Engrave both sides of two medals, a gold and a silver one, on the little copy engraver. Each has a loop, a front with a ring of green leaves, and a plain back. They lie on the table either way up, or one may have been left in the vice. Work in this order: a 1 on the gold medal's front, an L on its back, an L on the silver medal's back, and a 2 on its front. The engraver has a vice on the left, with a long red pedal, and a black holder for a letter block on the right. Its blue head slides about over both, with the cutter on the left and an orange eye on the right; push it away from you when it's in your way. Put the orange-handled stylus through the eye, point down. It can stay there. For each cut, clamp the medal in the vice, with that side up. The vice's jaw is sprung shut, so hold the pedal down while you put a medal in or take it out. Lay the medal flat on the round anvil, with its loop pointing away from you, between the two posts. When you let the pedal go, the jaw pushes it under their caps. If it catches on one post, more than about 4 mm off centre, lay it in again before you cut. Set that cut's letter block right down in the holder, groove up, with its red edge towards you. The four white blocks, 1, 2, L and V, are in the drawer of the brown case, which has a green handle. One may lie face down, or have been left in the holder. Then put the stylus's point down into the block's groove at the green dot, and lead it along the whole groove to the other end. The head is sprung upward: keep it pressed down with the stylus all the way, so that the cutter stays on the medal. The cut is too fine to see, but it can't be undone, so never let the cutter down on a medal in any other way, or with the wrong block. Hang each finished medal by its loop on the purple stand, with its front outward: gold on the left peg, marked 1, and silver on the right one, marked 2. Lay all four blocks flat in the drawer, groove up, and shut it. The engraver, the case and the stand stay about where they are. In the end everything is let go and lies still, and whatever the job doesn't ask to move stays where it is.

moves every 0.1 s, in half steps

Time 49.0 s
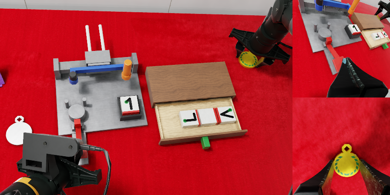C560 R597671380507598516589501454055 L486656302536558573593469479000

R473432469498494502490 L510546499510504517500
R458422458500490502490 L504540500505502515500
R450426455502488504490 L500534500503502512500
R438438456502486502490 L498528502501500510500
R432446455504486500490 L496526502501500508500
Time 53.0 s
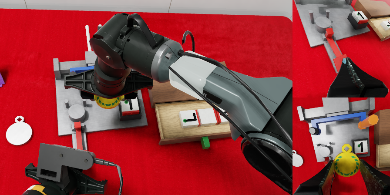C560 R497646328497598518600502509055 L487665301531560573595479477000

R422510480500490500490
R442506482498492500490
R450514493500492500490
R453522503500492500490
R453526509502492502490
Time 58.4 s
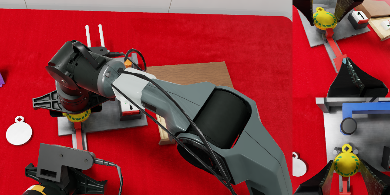C560 R482664327498599516598499520055 L487665301531560573595479477000

R498506500
R496504500
R498504500
hold
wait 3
R496498502
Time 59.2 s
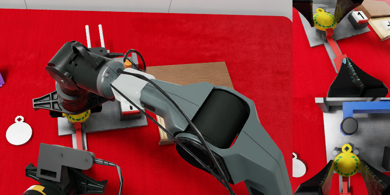C560 R481664327498599515598499520055 L487665301531560573595479477000

R494496501
R496498500
R498500498
hold
hold
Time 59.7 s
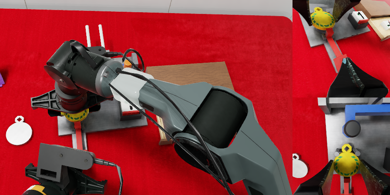C560 R481664328498599516598499520055 L487665301531560573595479477000

R500500496500500500519
R500500496500500500519
R500500498500500500512
hold
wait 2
R506472503 L492490503500498498500
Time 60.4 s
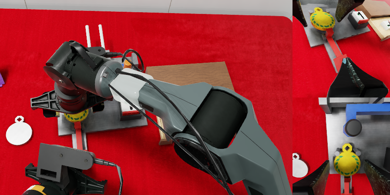C560 R480664327498599516598499520073 L487665301531560573595479477000

R507446507502500502500 L483480504498496496500
R529420515502490504500 L487462505499496490500
R544406523503480506500 L493450505502496484500
R559416536505472507500 L497450510498496484500
R566434543508470505500 L497454512492496483500
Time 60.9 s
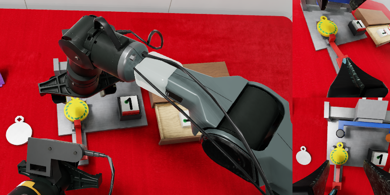C560 R487649331492598517595502531073 L484658302532559574594473481000

R564446545510470505500 L500454518488494481500
R543466533506480503500 L505464513493496485500
R541466534508478505469 L502470518489496487500
R548466539508476505469 L495472526485494488500
R562460546510472505483 L489472531481492488500
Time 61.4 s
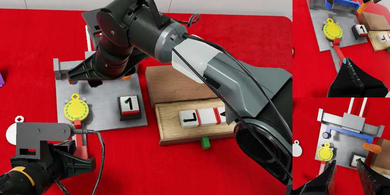C560 R498641337488598519588502547043 L481655305532566568593465490000

R546468539508480505500 L496476522487494491500
R546482543508478505500 L489480525484494494540
R551494549510472505500 L481482532478492498540
R547498547510474505500 L480482534480494498540
R530520541508480503500 L474490534476494504540
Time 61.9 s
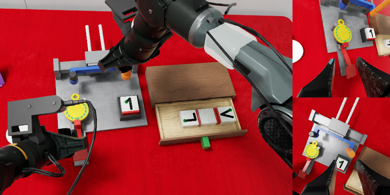C560 R508639346483596520579502561042 L477655309528577557593464503053

R511542531506484501500 L466498537469494507529
R502536520504490500500 L460496540465494512513
R501528512 L458498540462496516500
R501514508 L452498537462498518500
R501506508 L450496535462498520500
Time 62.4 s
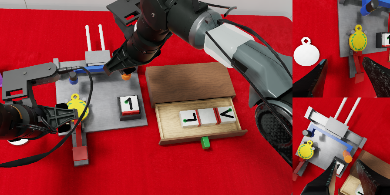C560 R509643348482596520575500566042 L468656317519592535595475516073

R501506508 L450492533462500522500
R501506508 L451490531465502525500
R501506508 L464490522478500518500
R502504504 L466486517482500516500
L468480515484500514500
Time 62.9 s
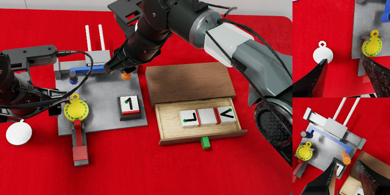C560 R509644349481596521575501566042 L461655321507599514598491518073

L468478517486500515500
L470480515491500513500
L479480512495498510500
L485476513497498506500
L487474513
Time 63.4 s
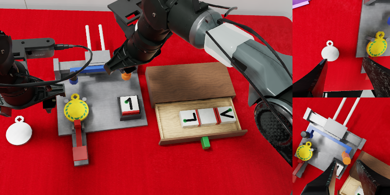C560 R509644349481596521575501566042 L458652322501600506598498518073

L487474513
L489476513
L491478513
L493482511
L493484513
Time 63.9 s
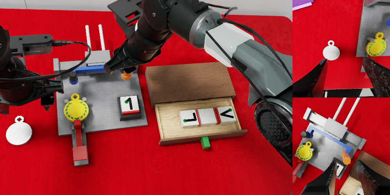C560 R509644349481596521575501566042 L457651322501600505598499519073

L493484513506498503500
L495484514506498503500
L495484514
L495486510
L497490506
L498494504
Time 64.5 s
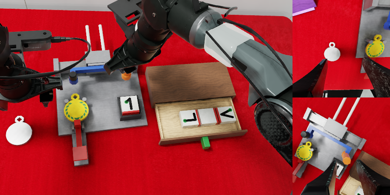C560 R509644349481596521575501566042 L456649323499600507598499519073

hold
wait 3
R498508502
R496516504
R493526505
R493532507
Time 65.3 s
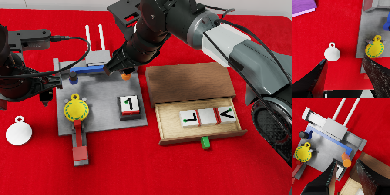C560 R509646350481596521575501566042 L456649324499600507598499519073

R493530507
R495524506
R496514504
R498506502
hold
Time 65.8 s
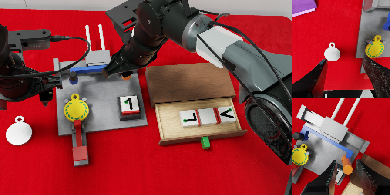C560 R508650350481596521575501566042 L456649324499600507598499519073

hold
R498502500500500500464
R498500500500500500464
R498500500500500500480
R498500500500500500490
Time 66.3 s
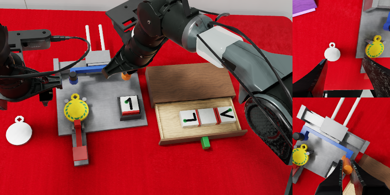C560 R508650350481596521575501566017 L456649324499600507598499519073

R498500500500500500490
R500500500500500500490
R497488490
R496474478500496500490
R496472457502492502490
R498472443502490502490
R495480453502492502490
R494488459502492502490
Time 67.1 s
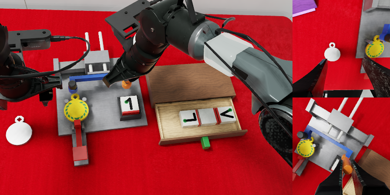C560 R509647344480596520573501568017 L456649324499600507598499519073

R496492461502494502490
R498494462502494502490
R497494466
R497494472502496500490
R496492478
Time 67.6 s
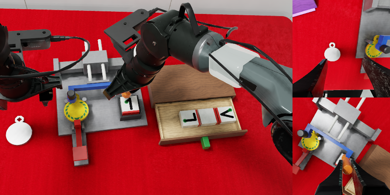C560 R509648337480596520571501571017 L456649324499600507598499519073

R498496484
R501500488500498500490
R503504490
R503504490
R503502492
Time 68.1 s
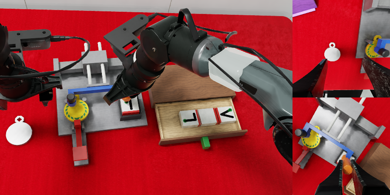C560 R509650336480596519571501571017 L456649324499600507598499519073

R500496496
R500492496
R500492496
R498492496
R498492498
R500492498
R500494498
